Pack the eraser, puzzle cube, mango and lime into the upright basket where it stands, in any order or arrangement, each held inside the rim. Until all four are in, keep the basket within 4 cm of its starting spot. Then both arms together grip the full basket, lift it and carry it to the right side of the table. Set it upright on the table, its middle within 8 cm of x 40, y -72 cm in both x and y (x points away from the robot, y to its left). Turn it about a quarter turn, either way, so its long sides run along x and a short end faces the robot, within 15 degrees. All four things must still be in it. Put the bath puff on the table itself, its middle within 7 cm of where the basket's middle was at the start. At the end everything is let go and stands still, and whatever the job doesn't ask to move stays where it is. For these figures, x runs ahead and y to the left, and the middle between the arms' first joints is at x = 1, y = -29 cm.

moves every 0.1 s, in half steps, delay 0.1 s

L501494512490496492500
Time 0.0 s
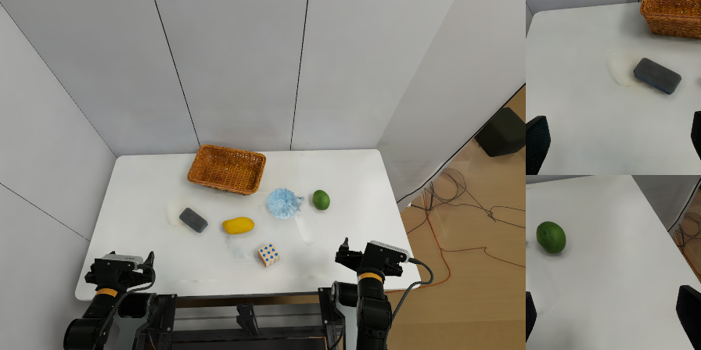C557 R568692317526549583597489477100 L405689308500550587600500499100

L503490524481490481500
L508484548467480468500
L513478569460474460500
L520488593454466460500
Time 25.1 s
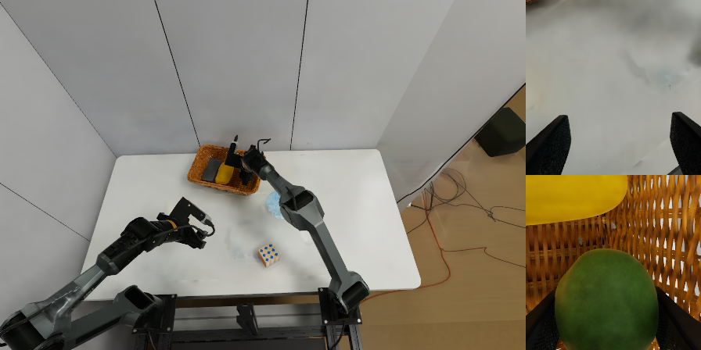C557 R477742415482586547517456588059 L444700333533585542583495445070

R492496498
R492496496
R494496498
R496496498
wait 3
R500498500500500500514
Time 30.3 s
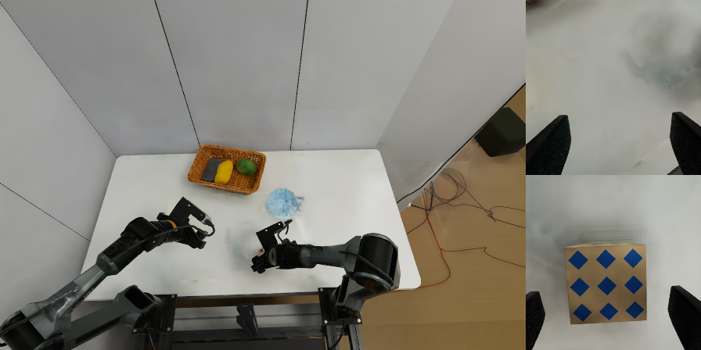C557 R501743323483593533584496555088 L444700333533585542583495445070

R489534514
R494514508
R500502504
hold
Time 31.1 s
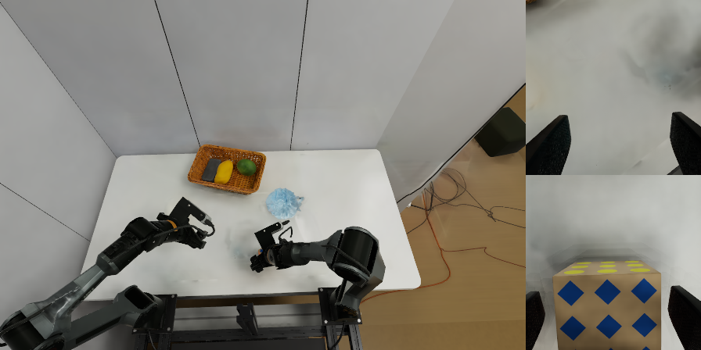C557 R499747325482593533584497555088 L444700333533585542583495445070

hold
R500500500500500500460
R500500500500500500460
R500500500500500500460
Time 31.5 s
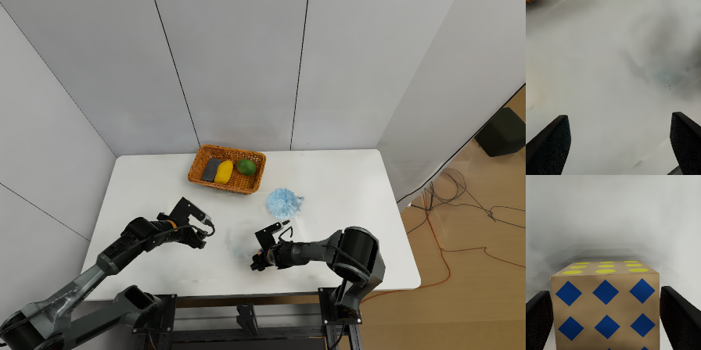C557 R499747325482593533584497555055 L444700333533585542583495445070

R500500500500498500460
R500500500500500500460
R498500500500500500460
R500500500500500500460
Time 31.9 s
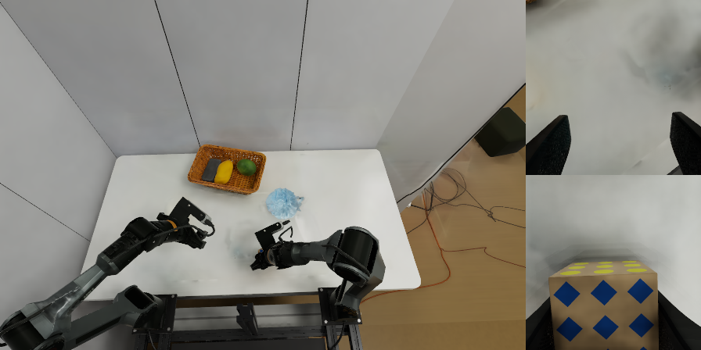C557 R499747325482593533584497555055 L444700333533585542583495445070

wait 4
R500476500
R500452500
R498404504
R496364508
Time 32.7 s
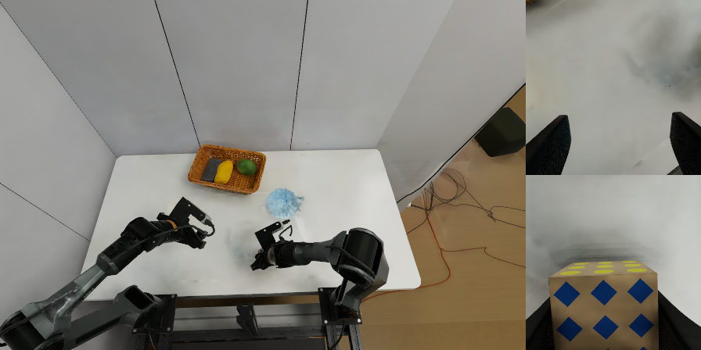C557 R499739325482593533584497555055 L444700333533585542583495445070

R491352522500506500490
R491358532500510502490
R481390565500522502490
R472416593500528504490
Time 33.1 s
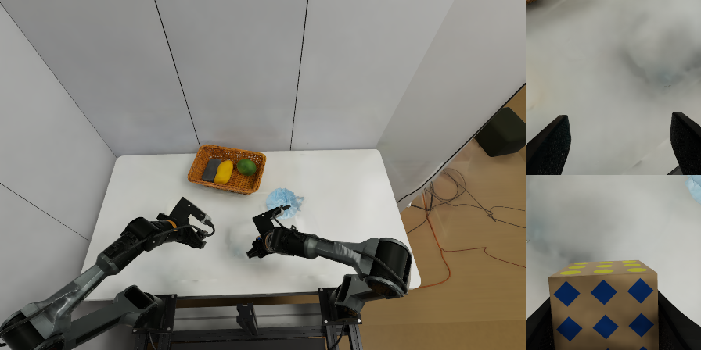C557 R497720331484592534587497550055 L444700333533585542583495445070

R458448624502538506490
R453472642502542506490
R449486652504548508490
R449488658504550508490
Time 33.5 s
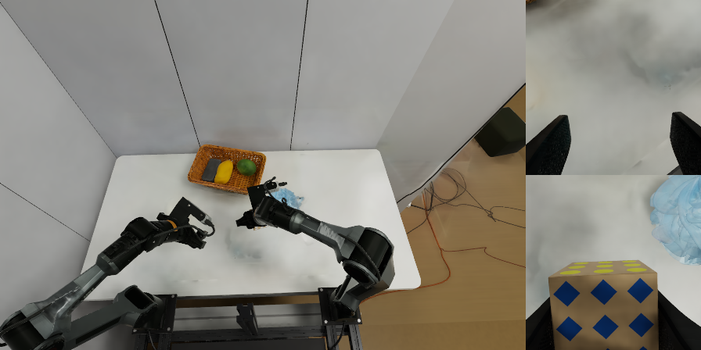C557 R489715353489592538596499529055 L444700333533585542583495445070

R449488660506550508490
R451486662508550508490
R453494656510548510490
R455504650512548511490
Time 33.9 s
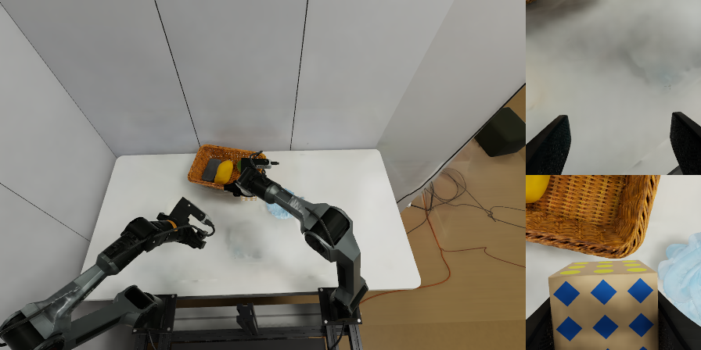C557 R479716381496590544600504502055 L444700333533585542583495445070

R467532619508540508490
R474554591506532504490
R485586555500520500490
R490606536498512498490
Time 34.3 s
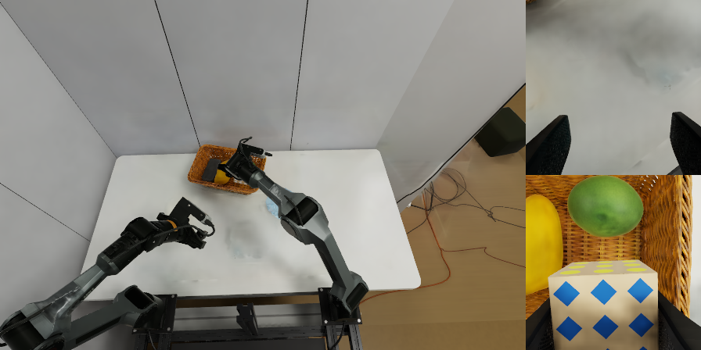C557 R474729398504589545598505482055 L444700333533585542583495445070

R495594520498506498490
R491572516
R491530512
R494504508
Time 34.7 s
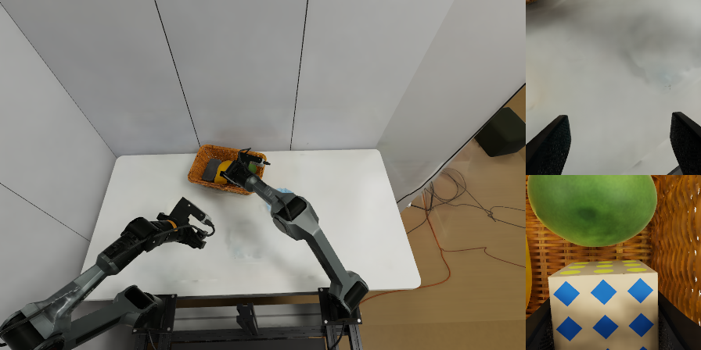C557 R474742399505590544598504481055 L444700333533585542583495445070

R498494504
R498490504
R498490504
R498490504
R498492504
R498492504
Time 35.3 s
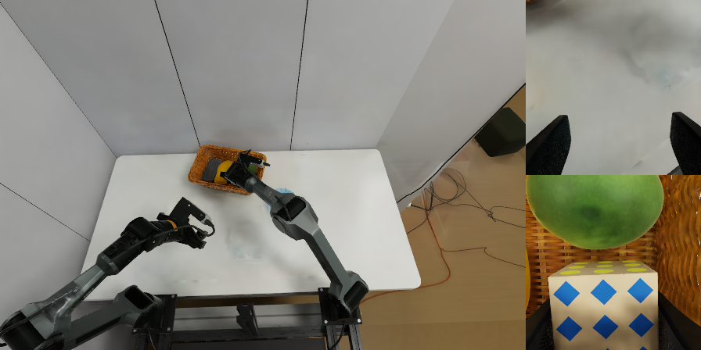C557 R474742400505589545598504480055 L444700333533585542583495445070

R498492502
R498492502
R498494502
R498494502
R498494502
R498494502
R498494500
R498496502
R498496500
R500496500
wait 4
